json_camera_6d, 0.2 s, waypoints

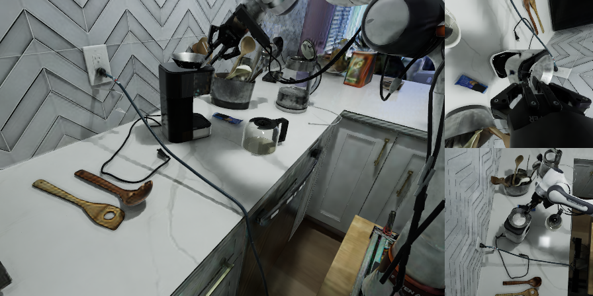R -41 -301 835, -67 69 27, -71 -49 -50, 22. Camera 468, 6 -85 -53
{"arm": {"position": [-0.041, -0.301, 0.835], "rotation": [0.211, 0.531, -0.820, -0.711, -0.492, -0.502], "gripper": 0.022}}

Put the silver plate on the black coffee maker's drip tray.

{"arm": {"position": [-0.041, -0.300, 0.837], "rotation": [0.211, 0.527, -0.823, -0.716, -0.490, -0.497], "gripper": 0.014}}
